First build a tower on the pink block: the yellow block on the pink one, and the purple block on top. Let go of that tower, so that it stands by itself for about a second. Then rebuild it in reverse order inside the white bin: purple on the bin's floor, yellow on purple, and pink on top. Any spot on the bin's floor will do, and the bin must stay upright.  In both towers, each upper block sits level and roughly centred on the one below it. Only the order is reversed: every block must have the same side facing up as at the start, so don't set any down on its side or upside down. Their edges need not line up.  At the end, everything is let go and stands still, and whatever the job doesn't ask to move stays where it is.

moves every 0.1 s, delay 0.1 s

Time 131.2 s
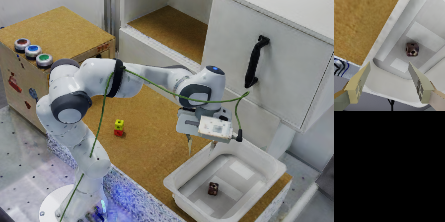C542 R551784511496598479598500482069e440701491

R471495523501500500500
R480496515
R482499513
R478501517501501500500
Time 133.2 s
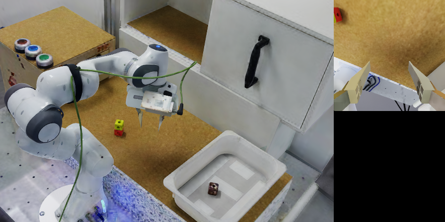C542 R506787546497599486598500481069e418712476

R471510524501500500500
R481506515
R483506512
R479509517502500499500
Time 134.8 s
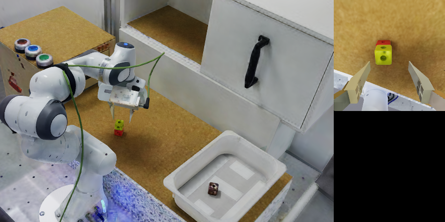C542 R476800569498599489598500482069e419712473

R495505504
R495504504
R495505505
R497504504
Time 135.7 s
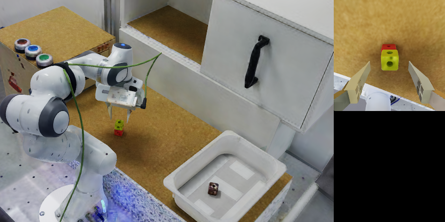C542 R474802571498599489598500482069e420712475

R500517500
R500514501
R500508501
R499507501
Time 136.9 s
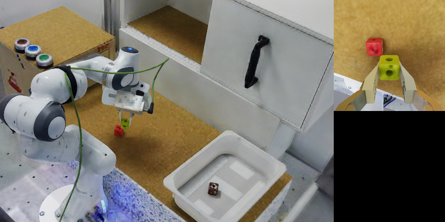C542 R485800563498599489598500481032e418713473

R515491487
R520490483
R528487476
R517491485
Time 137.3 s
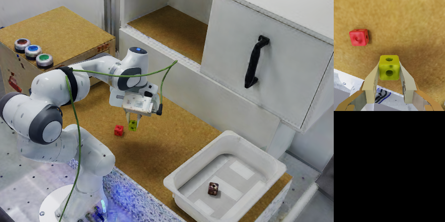C542 R493796556498599490598500481032e417714474

R516493486
R521491482
R529487476
R518492485
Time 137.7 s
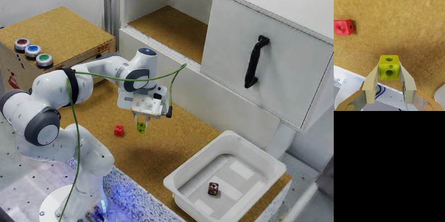C542 R501792549498599490598500481032e416714474

R516494487
R521493483
R529489477
R519494485
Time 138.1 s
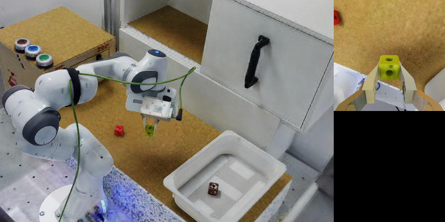C542 R511789542498599490598500481032e417712476

R517495487
R522494482
R530491476
R519495485
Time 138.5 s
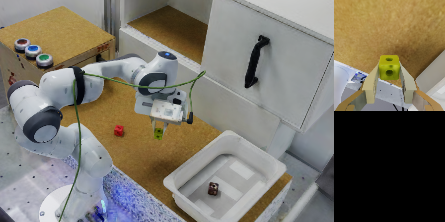C542 R519787535498599490598500481032e419710479

R517496488
R522495483
R531494476
R520497485
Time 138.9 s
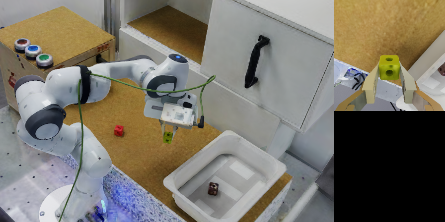C542 R528785528498599490598500481032e423708481

R518497487
R522497482
R530496475
R520499485
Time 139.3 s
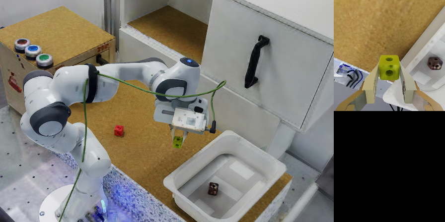C542 R537783521498599490598500481032e427706484

R518499488
R522499482
R530500475
R520501484
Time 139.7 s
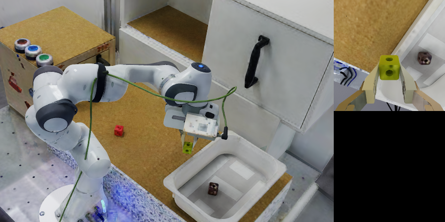C542 R547783514498599490598500481032e433703486

R518503488
R522504483
R530506475
R520504484
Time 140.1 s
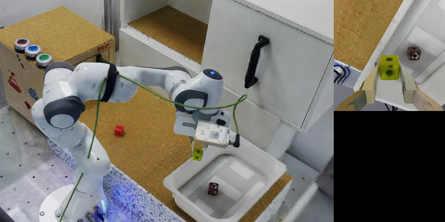C542 R557785506498599489598500481032e441701490

R517508489
R519513486
R527519478
R518511487
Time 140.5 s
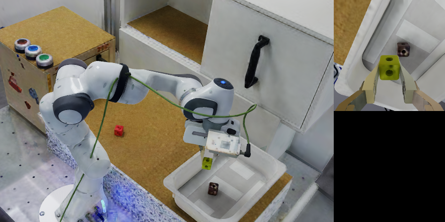C542 R565791500498599489598500481032e448700493

R511514493
R509520494
R511527490
R510521493
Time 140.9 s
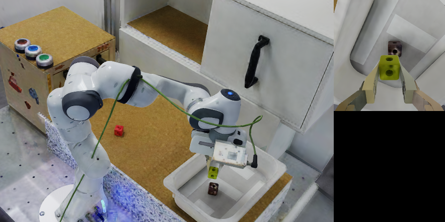C542 R569798497498599489598500481032e454700496

R505513497
R502512498
R501513499
R502510499
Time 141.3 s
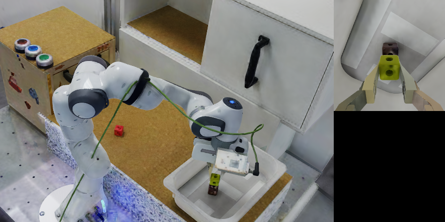C542 R570804496498599489598500481032e458700498

R501507499
R501505499
R500506499
R501507499
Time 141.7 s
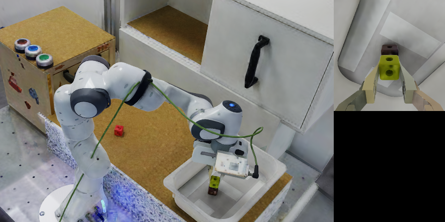C542 R570806496498599489598500481032e459700498

R500508499
R500505500
R500502500
hold
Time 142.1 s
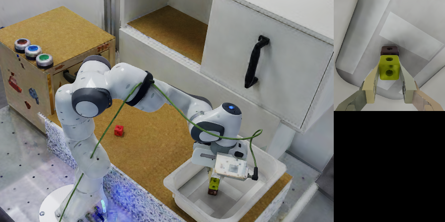C542 R570808496498599489598500481032e460700499

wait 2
R500500499501500500514
R500500499501500500514
R500500499500500500511
hold
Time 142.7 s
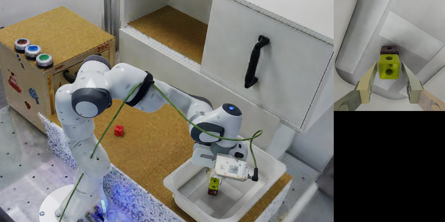C542 R570808496498599490598500481045e460700499

hold
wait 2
R500488500500500500524
R500476500500500500524
R493460505500500500512
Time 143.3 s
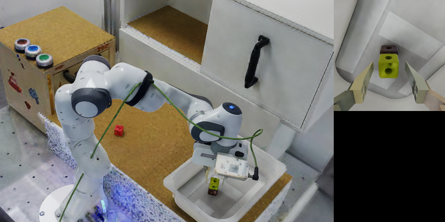C542 R571803496498599490598500481067e457700497

R485454510
R478466516
R475480518
R474490520
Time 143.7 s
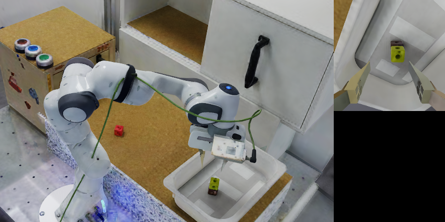C542 R563789502498599490598500481069e448700493

R484493512
R483494512
R478498516
R470496524
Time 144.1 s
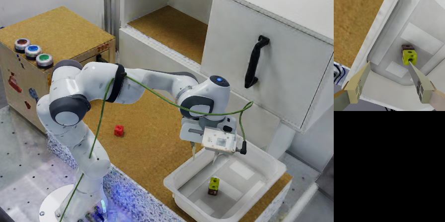C542 R555787508498599489598500481069e441701490

R481495513
R482499511
R478503516
R469502525
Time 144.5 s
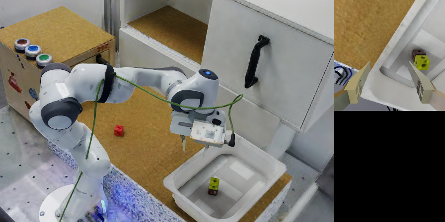C542 R546786515498599489598500481069e434703487

R481499514
R483501512
R478503517
R469504524
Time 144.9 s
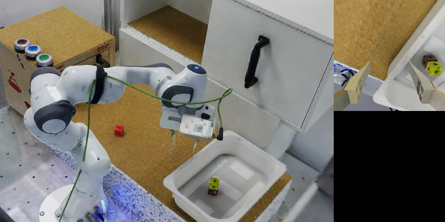C542 R537787522498599489598500481069e429705484

R480501514500499500500
R483503512
R479505517
R470506524
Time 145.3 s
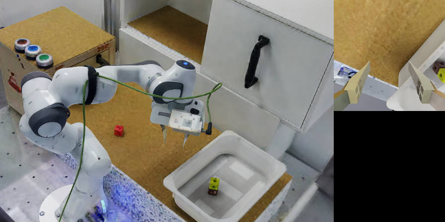C542 R526789530498599489598500482069e423708481

R480503513
R482504512
R478506517
R470508524
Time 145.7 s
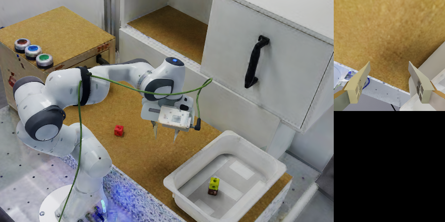C542 R519791536498599489598500482069e420710479

R481503513
R483504511
R478506516
R470509523
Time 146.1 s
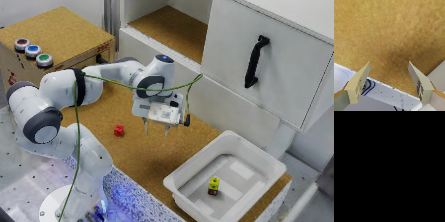C542 R510793542498599489598500482069e418712477

R482505514
R484505513
R479508517
R470511523
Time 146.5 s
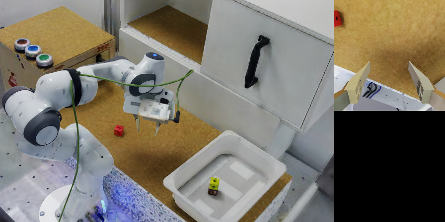C542 R501796549498599489598500482069e417713475

R482507513
R484506512
R479508517
R471512523
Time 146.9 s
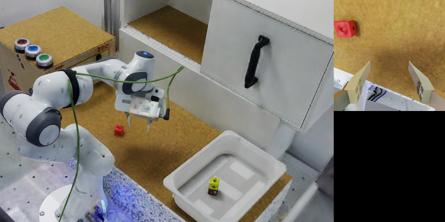C542 R491800557498599489598500482069e417714473

R483508514
R485507513
R481509516
R476512519
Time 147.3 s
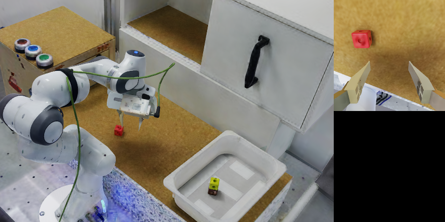C542 R483804563498599489598500482069e418713473

R483510514
R489508510
R490507509
R491508508
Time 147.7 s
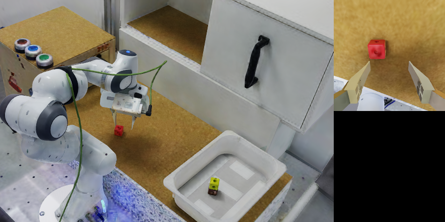C542 R478807567498599489598500482069e420712474

R493506506
R494505505
R494504505
R494505505
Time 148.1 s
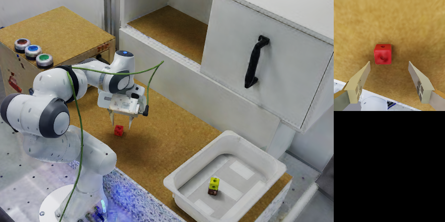C542 R476809568498599489598500482069e421711474

R495505505
R495504505
R497502503
R498501501
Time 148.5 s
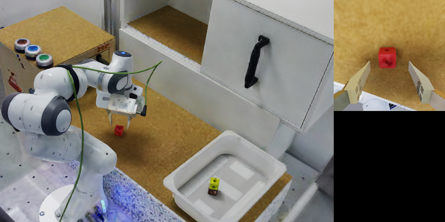C542 R474810570498599489598500482069e422711475

hold
hold
R499507501
R499514502
R499517501
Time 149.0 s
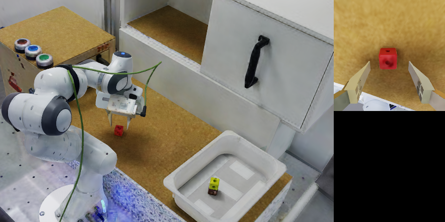C542 R474813570498599489598500482069e422710476

R499514502
R499508501
R499506501
R499503501501499500460
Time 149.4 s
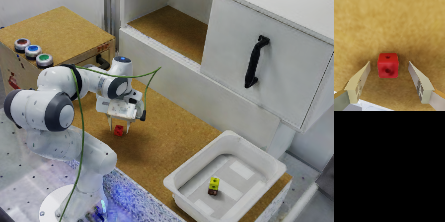C542 R474817570498599489598500482062e423709477

R499501501501499500460
R504490497500500500460
R509480493500500500464
R517476486500500500468
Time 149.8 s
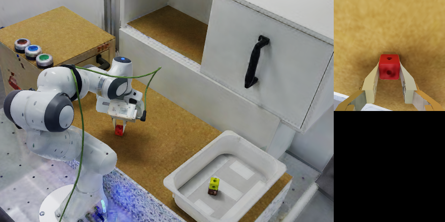C542 R476814569499599490598500482033e422710476

R522480481500500500468
R524484479500500500468
R525484480
R525484480
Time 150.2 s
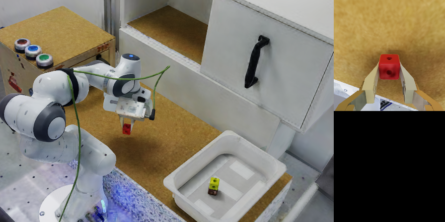C542 R485806561499600490598500482033e418713473

R526486479
R515491487
R515491487
R520489484
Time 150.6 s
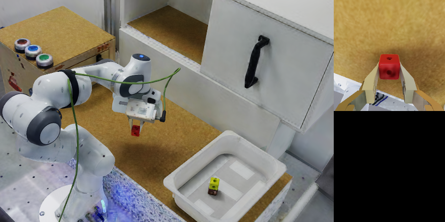C542 R493802555499599490598499482033e416714474

R528486477
R516491486
R514493488
R520491484
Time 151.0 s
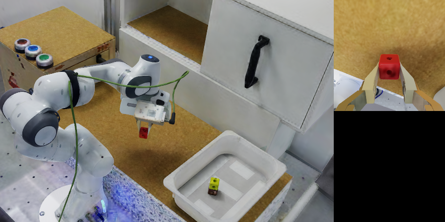C542 R503797547499600490598499482033e416713475

R529488477
R517492486
R515494489
R521492484
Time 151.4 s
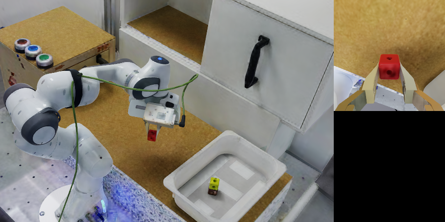C542 R510795542499600490598499482033e417712477

R530489477
R518493486
R515494489
R520493484
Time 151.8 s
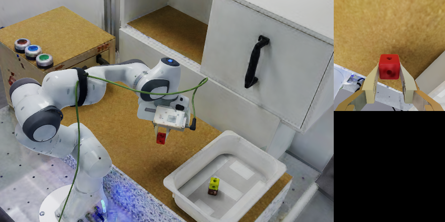C542 R520791534499600490598499482033e420709480

R529490476
R518494486
R516495489
R521495484
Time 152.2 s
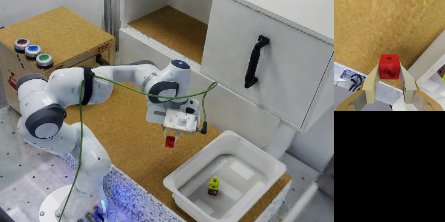C542 R529788527499599490598499482033e424707482

R530492476
R519496486
R517496489
R521496484
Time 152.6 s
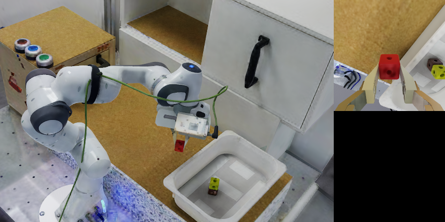C542 R538786521499599490598499482033e429705485

R530494476
R519497486
R517498488
R522498484
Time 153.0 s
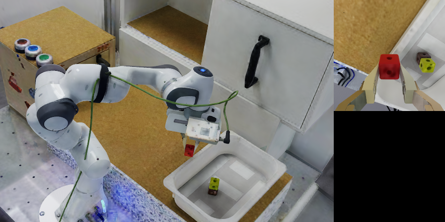C542 R546785515499599490598500482032e434703487

R531498476
R519499486
R516501489
R521503484
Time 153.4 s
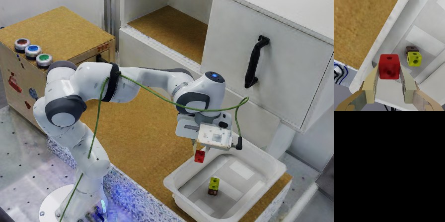C542 R556785507499599490598499482032e442701491

R530505476
R519504487
R514507492
R514512490500501500490
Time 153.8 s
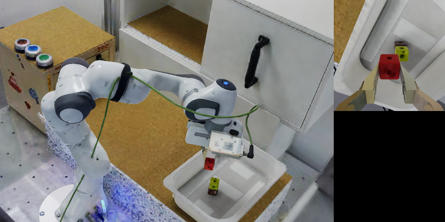C542 R563787501499599490598500482032e449700494

R519516485
R515513491
R508509496
R503509497
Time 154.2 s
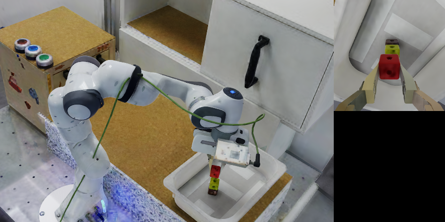C542 R569793497498599489598500481032e454700496

R502511498
R502509500
R502507499
R502504499
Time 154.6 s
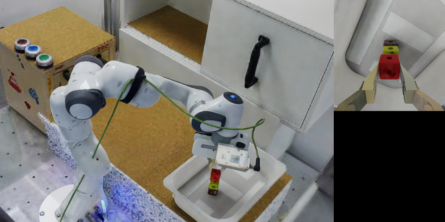C542 R570797496498599489598500481032e455700497

R501505499
R501506500
R500508500
R501505500
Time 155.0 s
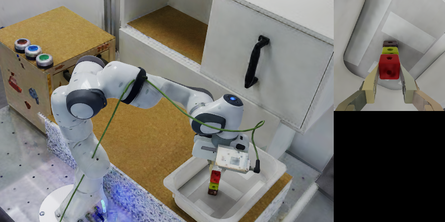C542 R570799496498599489598500481033e456700497

hold
hold
hold
hold
R501500500500500500514
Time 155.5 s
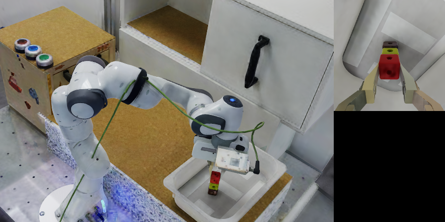C542 R570800496498599490598500481033e457700497

R500500500500500500513
R500500500500500500511
hold
hold
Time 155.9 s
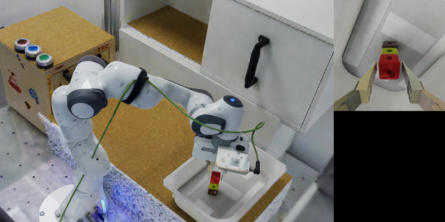C542 R570800496498599490598500481045e457700497

hold
hold
R500489500500500500534
R500479500500500500534
R498465500500500500519
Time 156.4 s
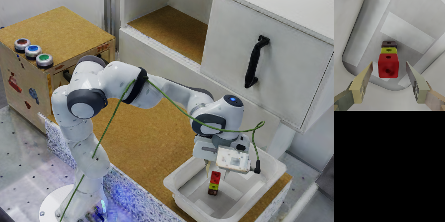C542 R570794496499599490598499481077e455700497

R498460500
R498460499
R498464499
R499481500
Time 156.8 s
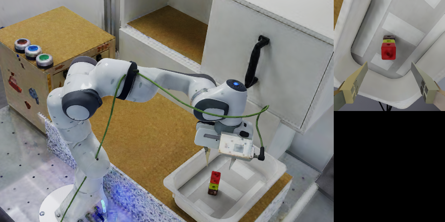C542 R570779496499599490598499481078e452700495

R499495500
R499503500
hold
hold
